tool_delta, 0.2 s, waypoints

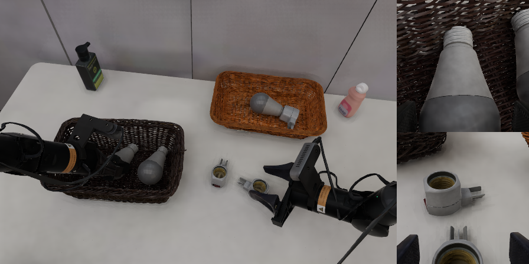R 145 620 287, -77 42 49, 53 -2 85, 64. L -198 609 330, 42 83 37, 86 -25 -44, 68. Camera 675, 0 83 56, 100 0 0

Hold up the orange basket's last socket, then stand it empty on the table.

R519513493494483488501 L524507477499510509499
